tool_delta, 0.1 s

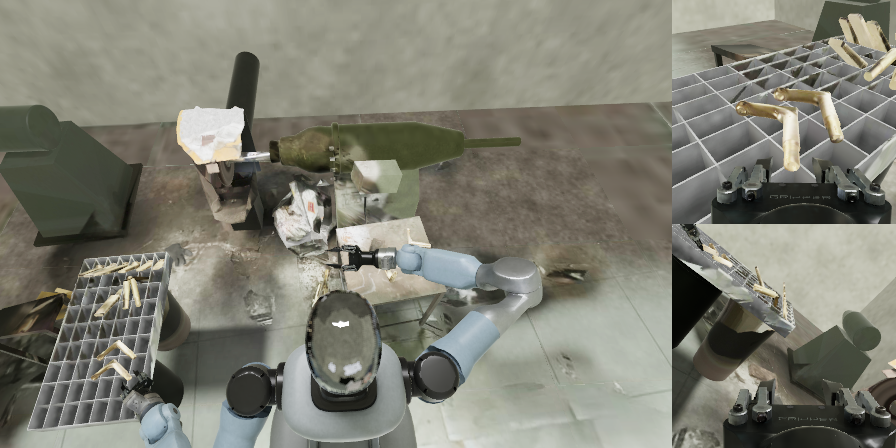R -42 1147 613, -96 24 15, -4 -64 77, 49. L -711 1278 232, -71 50 49, 57 0 82, 42. Camera 1352, -1 83 55, 100 1 0

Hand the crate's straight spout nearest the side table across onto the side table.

R500500500500500500501 L522507479499500501500
